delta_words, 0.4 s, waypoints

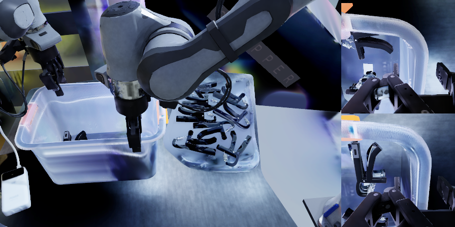R -88 525 484, 0 100 0, 9 0 -100, 56. L -348 525 712, 12 99 2, -9 0 100, 57. Camera 725, 0 67 75, 100 0 0

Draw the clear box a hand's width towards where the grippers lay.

R right 1 up 56 tipaway 0 close 1 L left 8 up 55 near 1 close 1
